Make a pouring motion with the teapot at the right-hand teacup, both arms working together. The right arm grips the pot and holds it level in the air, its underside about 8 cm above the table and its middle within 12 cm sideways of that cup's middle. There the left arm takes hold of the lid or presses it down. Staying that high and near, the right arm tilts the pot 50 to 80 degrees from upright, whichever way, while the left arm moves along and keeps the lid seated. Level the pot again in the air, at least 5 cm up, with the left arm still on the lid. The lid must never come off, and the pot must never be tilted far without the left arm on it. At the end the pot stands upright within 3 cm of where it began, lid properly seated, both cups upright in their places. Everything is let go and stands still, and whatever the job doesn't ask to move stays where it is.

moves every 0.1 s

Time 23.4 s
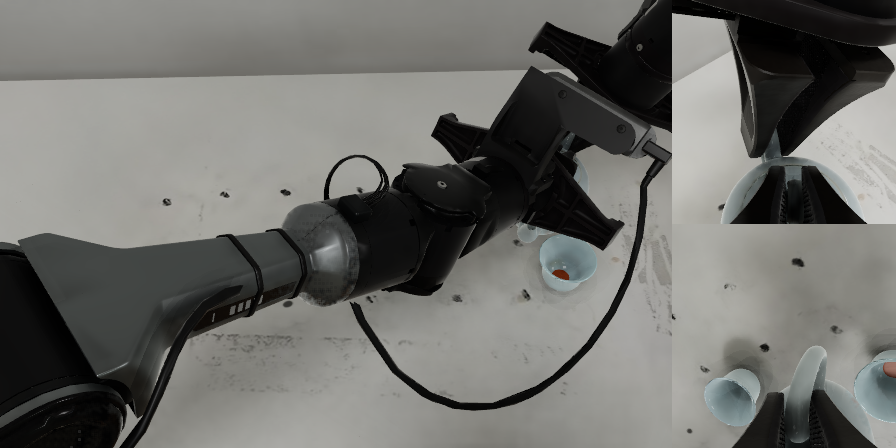C554 R553623364467594513585535460011 L549618355560547564572502431007

R502499504 L501498500
R502499503 L501498500
R502499502 L501498499
R502500502 L501498499
R502500502 L501499499
R502500501
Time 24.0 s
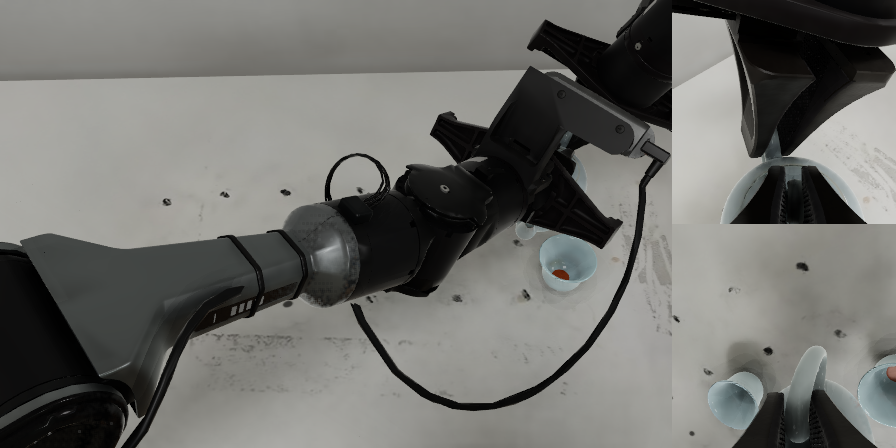C554 R552622364467593514585536461011 L549618355560546565572503431007

R502500500
R502500500
R502501500
hold
L500499499499500500518
L500499500499500500518
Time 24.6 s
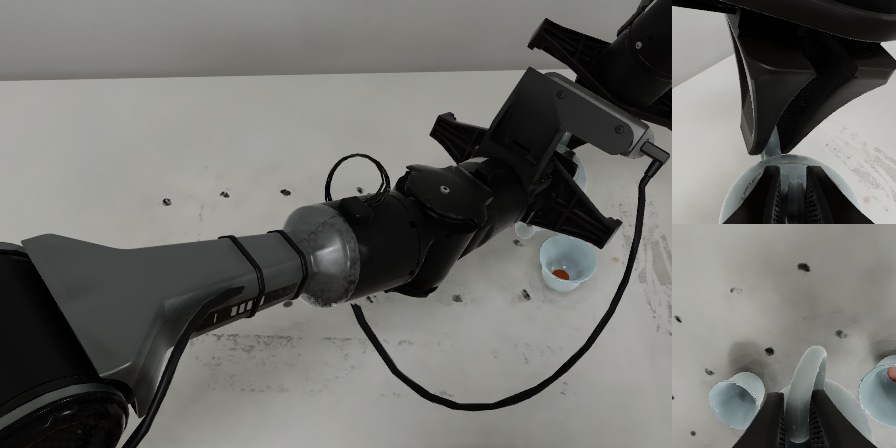C554 R552622364467593514585536461011 L548618355560547565573503431017

L500498500500501501513
L501497500
L501497499
L501497500
L501497500
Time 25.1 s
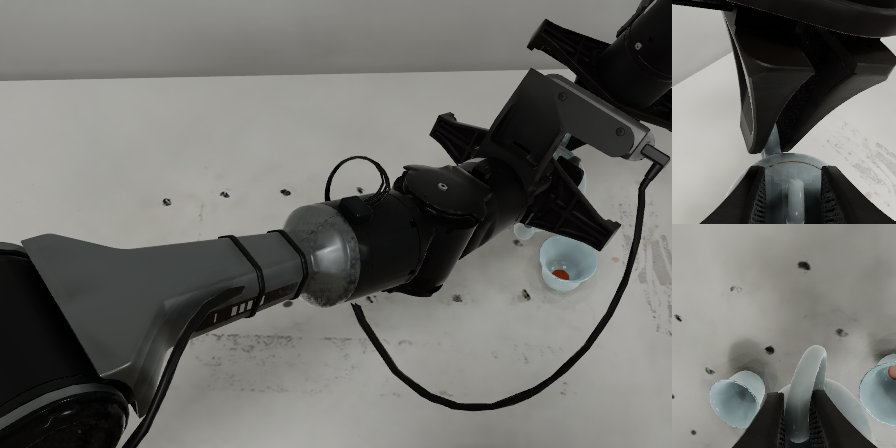C554 R552622364467593514585536461011 L548619355559547565572504431024

L496492496
L492488491
L482482485
L475474482
L472467480
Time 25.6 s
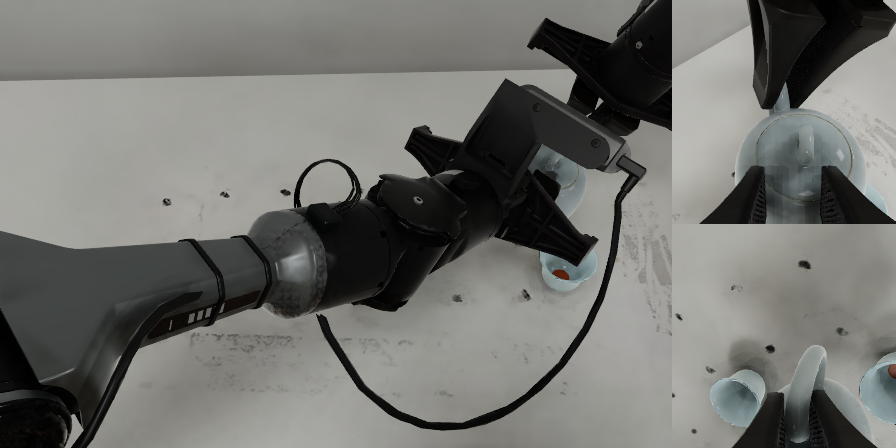C554 R552622364467593514585536461011 L541618350558551564573503431024

L481467486503501498500
R496502502 L479467488503501498500
R491501505499502499491 L473469486
R488502507 L467469483502501499500
R490505504 L477473488
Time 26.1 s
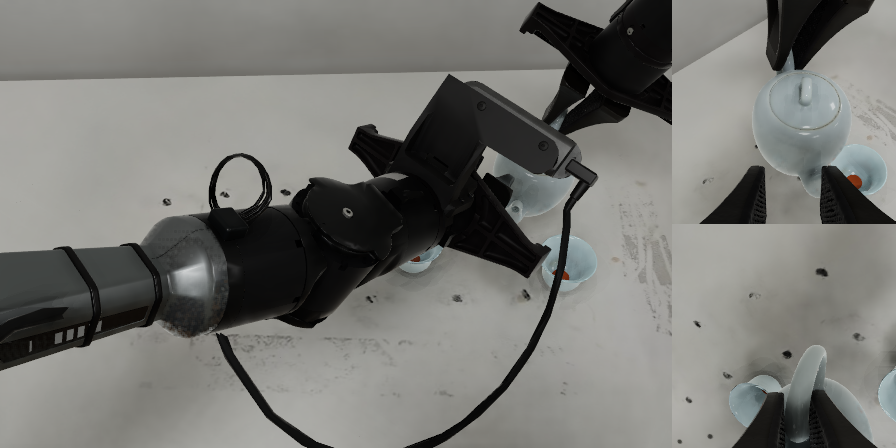C554 R550619367466593517583538459011 L530610344557551564573505432024

R483510506497504499491 L477475487
R475512511497507498491 L472478485502502499500
R467512515496509498491 L466478481501502499500
R475510511497506498491 L477479486
R475511511497507498491 L478481487501501499500
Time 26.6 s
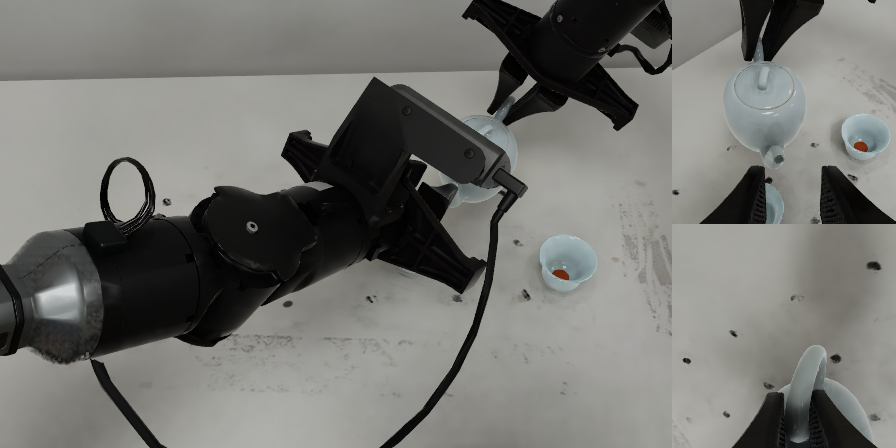C554 R538621371467593518579537452011 L518606338557552563572504431024

R472513513497509498491 L475484486
R468514517497512498491 L470485483502502500500
R465517516497515498491 L475486485
R464520515497517498491 L483486489
R472518512497515498491 L490487492502502499500
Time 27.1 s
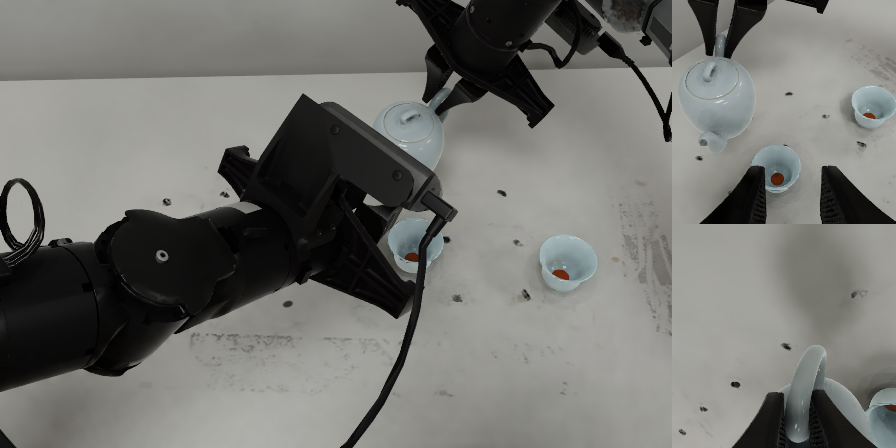C554 R525624378471593521571536439011 L508605333556553563572505431024

R478524510497517498491 L496488495
R483529508496519497491 L499488497
R491524506497515497491 L500488498
R497526502497511497491 L501488498
R501526500498507497491 L501488498
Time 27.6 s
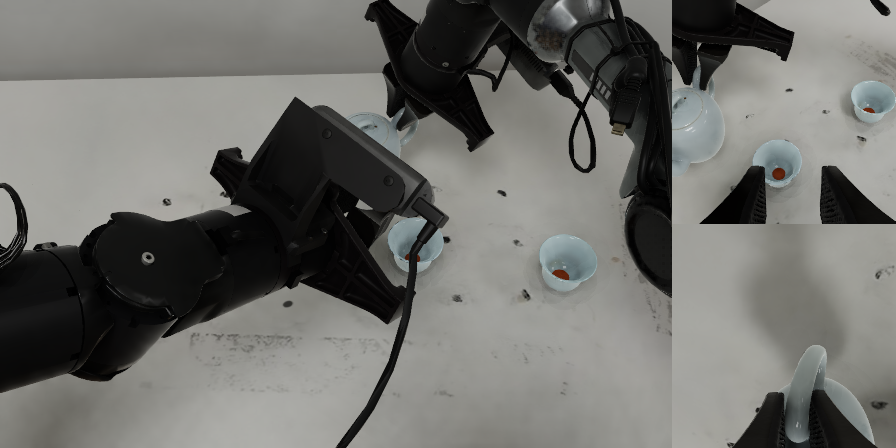C554 R517632380477595522555531423011 L507605332557554563572506431024

R503526501499507498491 L501488498
R502526502499506498491 L501490499
R502524501500505498491 L501494499
R501519501500503498491 L501497500
R501518501500502497491 L501498501
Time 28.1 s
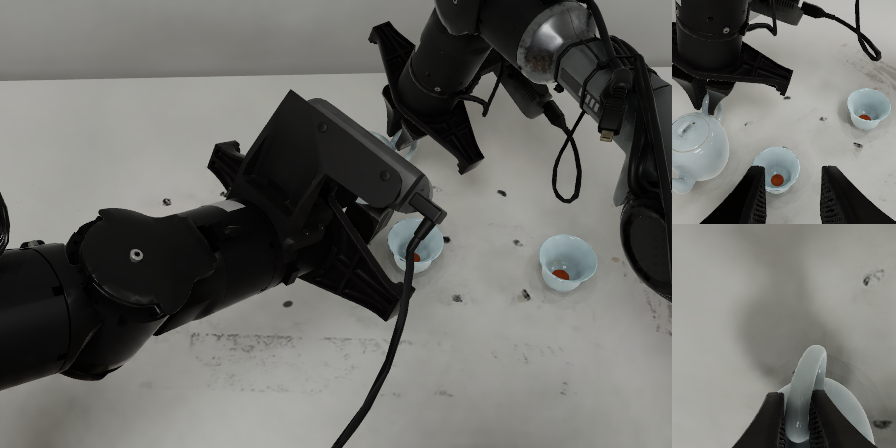C554 R517638380479595522550530418011 L507603332558552563571506430024

R502515502
R502517501 L501498500
R502518501
R502517501
R502513501
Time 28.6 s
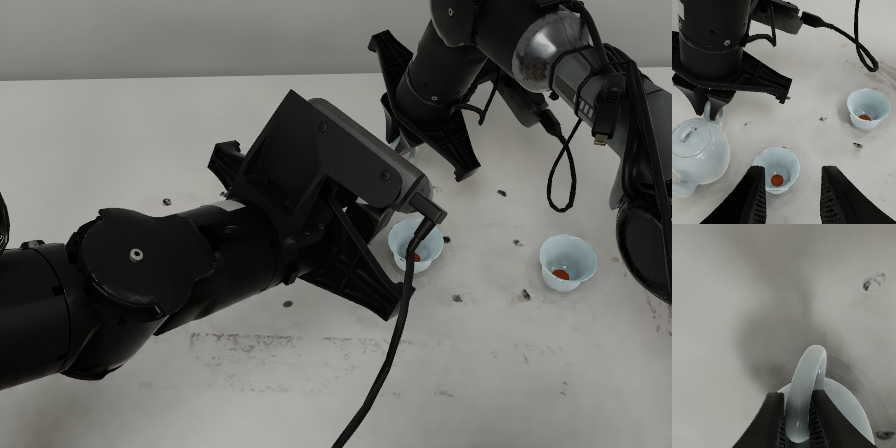C554 R517641380480595522549529418011 L507603332558552563571506430024

R502511501
R502510500
R502510500
R502510500
R502508500
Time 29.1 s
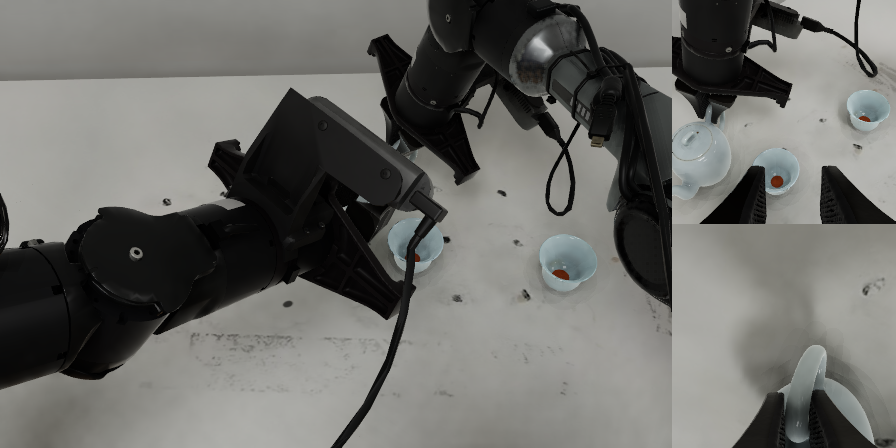C554 R517642380480595522549529418011 L507602332558552563571505430024

R502505500
R502505500
R502505500
R502505500
R502504500
R501504500
R501504500
R501504500
R501503500
R501503500
R501503500
R501503500
R501503500
R501502500
R501502500
R501502499
R501502499
R501502499
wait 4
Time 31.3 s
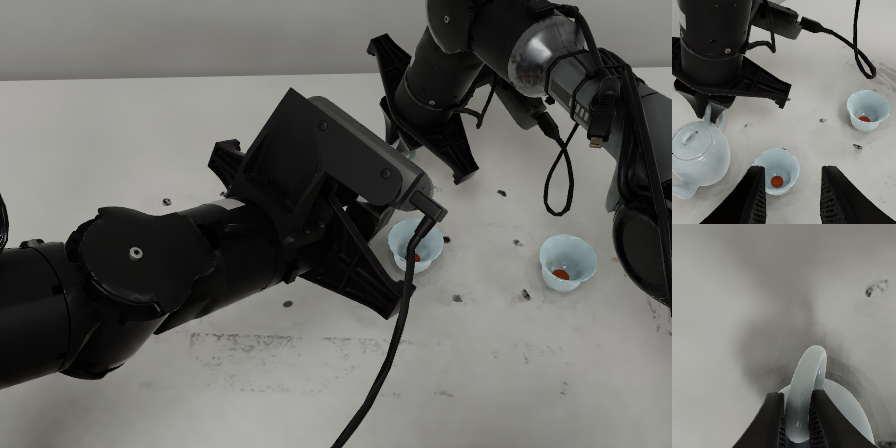C554 R517642380481595523549530418011 L507602332558552563571505430024

hold
hold
R500501499500500500535
R500501499499500500535
R499498499500500501525
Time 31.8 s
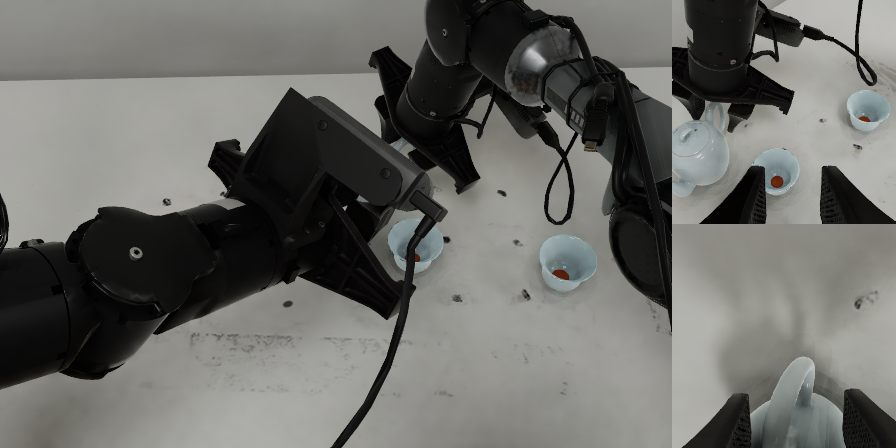C554 R518646380482596522550528418039 L507602332558552563571505430024

R498490501501501502505
R497486502
R496486502
R497488502
R499485501
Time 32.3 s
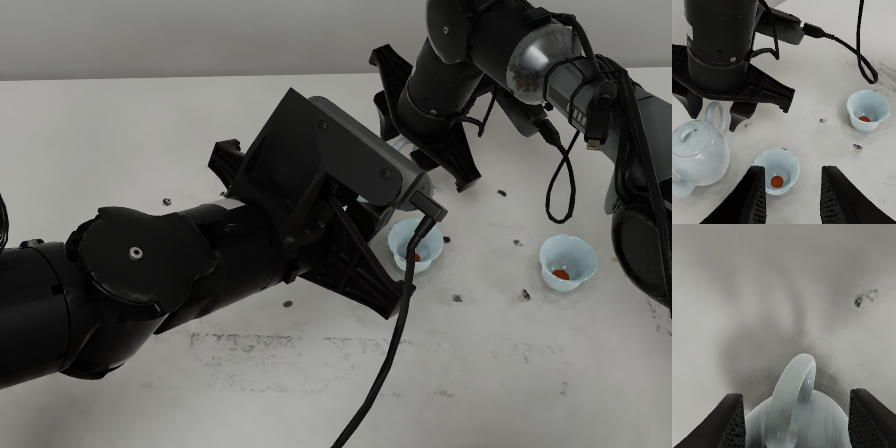C554 R518645380482596523550529418044 L507602332558552563571505430024

R501484499
R505472495
R508461492
R511454488
R514453486
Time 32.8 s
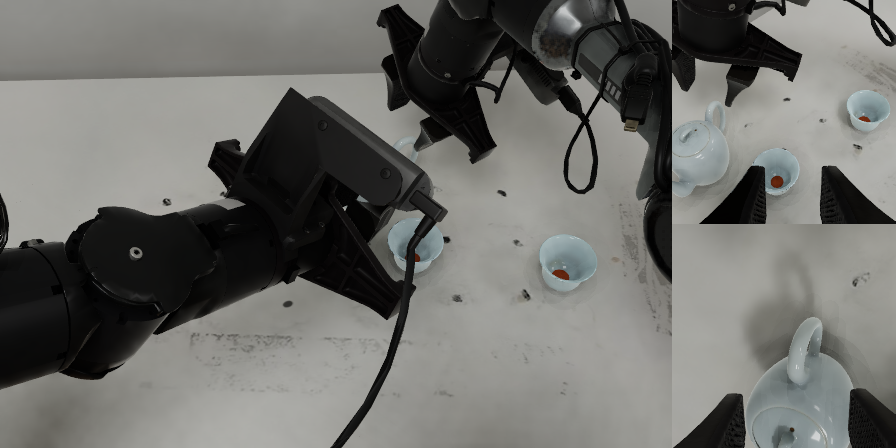C554 R520630378481595524549531418044 L507602332558552563571505430024

R510470490
R505488493
R502501496
R501504498
R501504498
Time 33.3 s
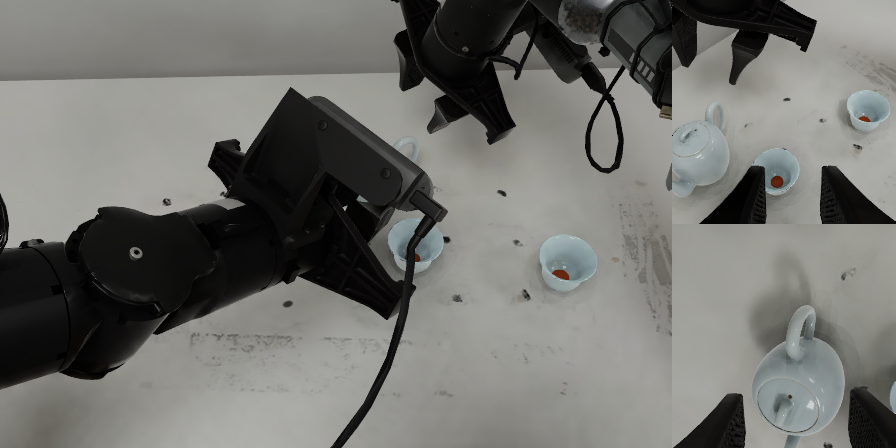C554 R522624376481595524549531418044 L507602332558552563571505430024

R501504498
R501504498
R501503499
R501503499
R500502499
R500502499
R500502499
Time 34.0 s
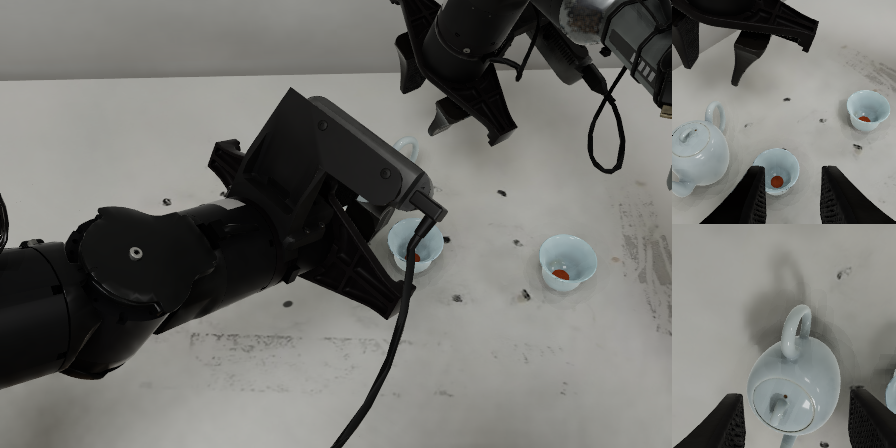C554 R522624376481595523549530418044 L507602332558552563571505430024

hold
hold
hold
hold
hold
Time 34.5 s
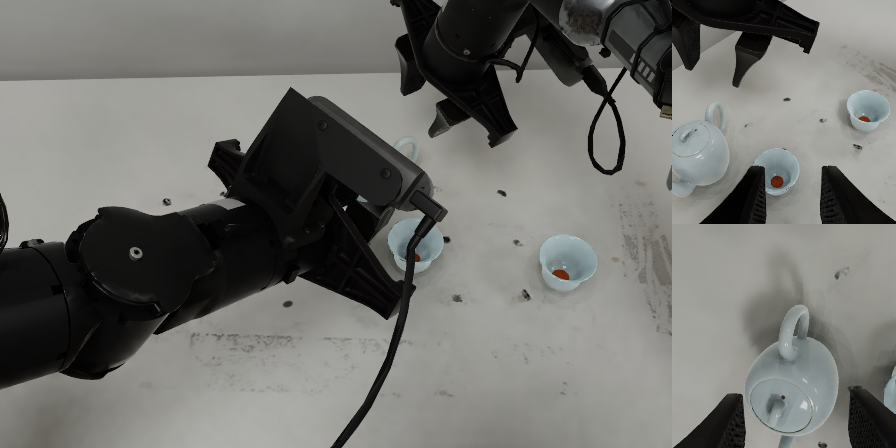C554 R522624376481595523549529418044 L507602332558552563571505430024

hold
hold
hold
hold
hold
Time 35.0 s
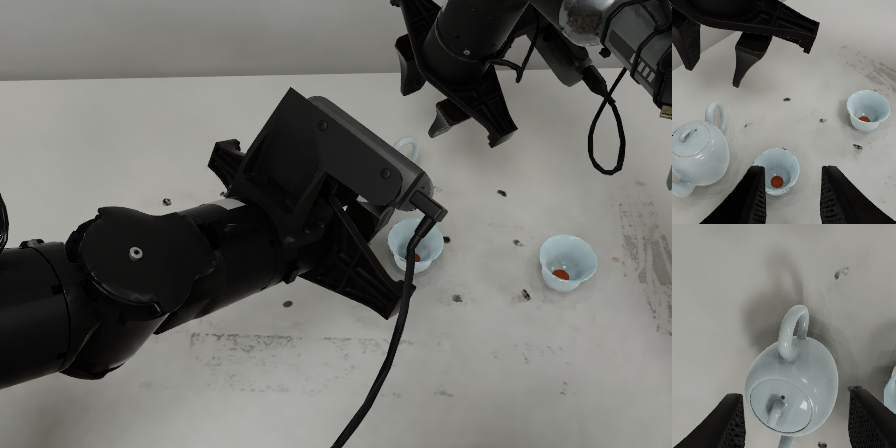C554 R522624376481595523549529418044 L507602332558552563571505430024

hold
hold
hold
hold
hold
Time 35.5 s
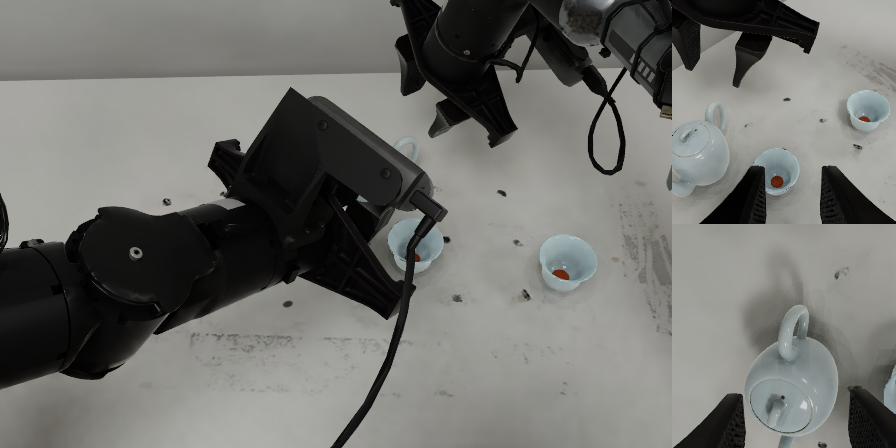C554 R522624375481595523549529418044 L507602332558552563571505430024

done
